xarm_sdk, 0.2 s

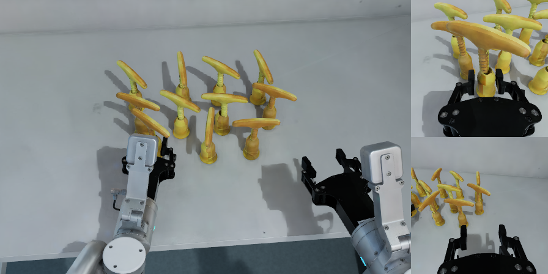R 534 -189 164, 92 26 -31, 27 -96 0, 47. L 629 82 58, 96 -10 -25, -11 -99 -4, 29. Camera 149 1 870, 52 -1 -85, -1 -100 1
right.set_servo_cartesian([534.3, -188.8, 164.2, 180.0, -71.9, 15.6])
right.set_gripper_position(566)
left.set_servo_cartesian([629.1, 81.6, 58.4, -171.8, -75.3, -14.2])
left.set_gripper_position(350)

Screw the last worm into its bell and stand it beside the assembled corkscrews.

right.set_servo_cartesian([534.9, -189.1, 165.3, 180.0, -72.1, 15.5])
right.set_gripper_position(579)
left.set_servo_cartesian([627.0, 78.4, 39.9, -172.1, -75.1, -14.1])
left.set_gripper_position(0)
